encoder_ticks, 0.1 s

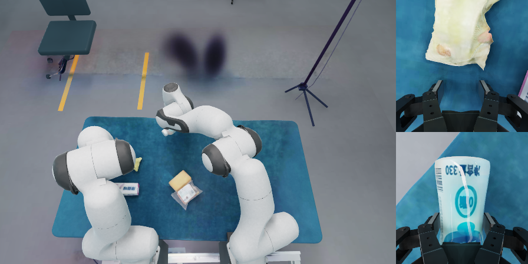R joints 20 44 10 -85 -9 129 38, 635 83 94, 0 0 -100, -77 -64 0, 59. L joints -3 20 21 -145 -25 162 76, 416 424 24, 0 0 -100, -99 -17 0, 50. Camera -94 -2 1265, 50 -3 -87, -4 -100 1
2277,2547,2160,1077,1947,3510,2479,59,2015,2278,2288,401,1768,3894,2914,50

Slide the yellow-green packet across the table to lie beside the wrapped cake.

2276,2547,2160,1077,1947,3510,2479,20,2006,2272,2290,394,1771,3897,2904,50
